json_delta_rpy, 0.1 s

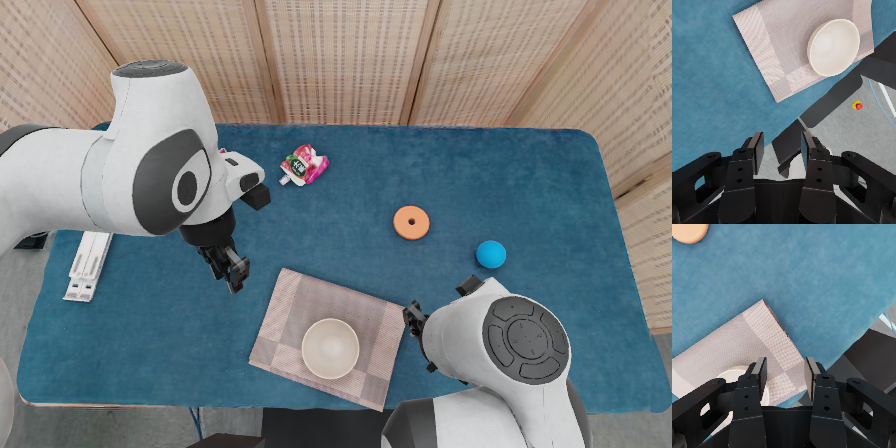R 312 -149 221, 7 3 -100, -72 -70 -7, 34. L 380 177 283, -40 -6 -92, -56 -77 29, 34. Camera 249 -6 873, 37 3 -93, 8 -100 0

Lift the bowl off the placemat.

{"right": {"position": {"x": -3.0, "y": 16.6, "z": -17.9}, "rotation": {"roll": 0.0, "pitch": -0.7, "yaw": 7.7}}, "left": {"position": {"x": 9.3, "y": -11.7, "z": -5.7}, "rotation": {"roll": 1.2, "pitch": 4.1, "yaw": 7.5}}}
